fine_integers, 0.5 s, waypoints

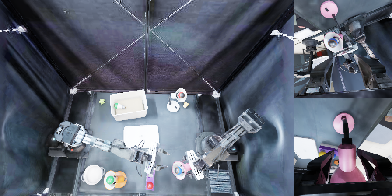R -151 -246 173, -9 27 -96, -95 -31 0, 61. L -126 -119 296, -3 -79 -61, 95 -21 23, 52. Camera -219 6 1230, 44 -1 -90, 2 -100 3
-15064,-24649,17344,-23887,17385,3436,6136,-12571,-11883,29623,18936,13567,-6974,5195

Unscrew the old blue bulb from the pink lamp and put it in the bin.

-15140,-24389,16559,-23980,17223,3456,6180,-12570,-11874,29578,19006,13560,-6970,5212
